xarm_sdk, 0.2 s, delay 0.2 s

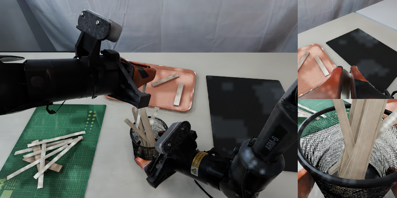R 253 -17 36, 57 69 -45, 77 -64 -1, 87. L 284 -4 249, 57 -73 -37, -77 -63 7, 6. Camera -12 -14 483, 70 1 -72, 0 -100 -1
right.set_servo_cartesian([253.3, -17.0, 36.3, -178.3, -63.4, 48.7])
right.set_gripper_position(741)
left.set_servo_cartesian([283.8, -4.2, 249.3, 170.1, -67.6, -41.5])
left.set_gripper_position(51)

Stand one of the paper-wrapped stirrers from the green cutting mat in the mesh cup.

right.set_servo_cartesian([253.2, -17.1, 36.4, -178.3, -63.4, 48.7])
right.set_gripper_position(665)
left.set_servo_cartesian([281.2, -20.0, 168.6, 154.2, -67.6, -29.5])
left.set_gripper_position(0)
